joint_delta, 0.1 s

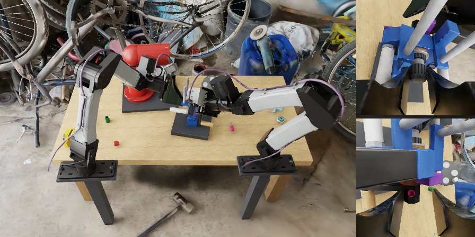R joints 50 66 25 5 9 -44, 242 -123 549, 64 51 -58, 75 -22 63, 46. L joints -32 118 61 21 74 9, 265 -26 545, -31 -94 -16, -88 22 41, 28. Camera -578 26 1402, 66 -3 -75, -4 -100 0

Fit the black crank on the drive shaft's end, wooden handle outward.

R511476497442500510501 L497503497516503499472
